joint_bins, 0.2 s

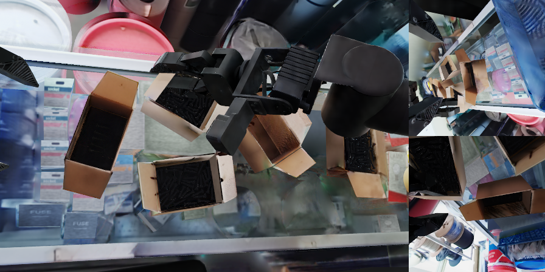R joints -72 -39 102 -102 20 12 26, 472 33 106, 37 57 -74, 40 61 68, 37. L joints -127 82 -149 -107 -153 22 53, 342 249 204, -4 -67 -74, 91 -33 24, 103. Camera 163 204 753, 27 -33 -90, -10 -94 31

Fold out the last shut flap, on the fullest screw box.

118 145 126 140 117 128 157 87 128 128 128 128 128 128 128 255
